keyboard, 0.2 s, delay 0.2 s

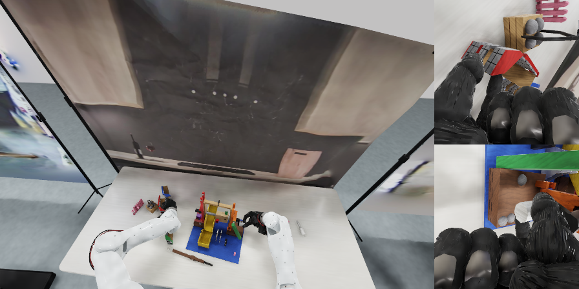R 169 1168 509, -89 42 -18, -20 -72 -66, 16, tips -1 -126 182, -7 -161 180, -4 -125 121, 9 -127 111, 20 -126 101. L -311 1217 615, -34 94 0, -9 -3 100, 19, tips 5 125 184, -1 163 182, 1 125 124, 13 124 111, 23 124 101. Camera 1274, 1 71 71, 100 -1 0

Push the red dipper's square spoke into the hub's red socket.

R> x16 L> a1 f2 x2
